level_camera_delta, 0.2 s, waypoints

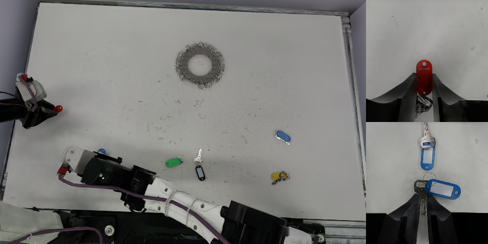R -246 720 32, -75 61 26, 33 0 94, 8. L -392 697 199, 63 67 39, 53 -1 -85, 21. Camera 767, 1 97 22, 100 -1 0

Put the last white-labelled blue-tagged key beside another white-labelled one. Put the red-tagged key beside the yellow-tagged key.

R506517500499502498516 L500500500500500500479
